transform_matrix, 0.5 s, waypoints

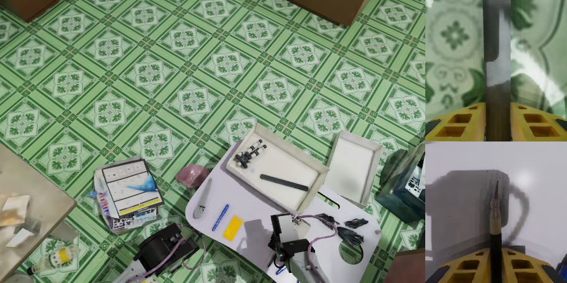R 314 -231 273, 24 -13 -96, -46 -89 0, 8. L 255 161 12, 32 17 -93, 47 -88 0, 19. Camera 159 -15 1321, 42 7 -91, 17 -99 0
right matrix: 0.853 -0.463 0.240 0.314 -0.445 -0.886 -0.129 -0.231 0.272 0.003 -0.962 0.273; gripper: 0.008
left matrix: 0.821 0.472 0.321 0.255 0.439 -0.882 0.173 0.161 0.365 -0.001 -0.931 0.012; gripper: 0.019

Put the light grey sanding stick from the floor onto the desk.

right matrix: 0.853 -0.463 0.239 0.314 -0.445 -0.886 -0.128 -0.230 0.271 0.002 -0.963 0.273; gripper: 0.005
left matrix: 0.830 0.474 0.294 0.238 0.443 -0.880 0.170 0.147 0.339 -0.011 -0.941 0.046; gripper: 0.017
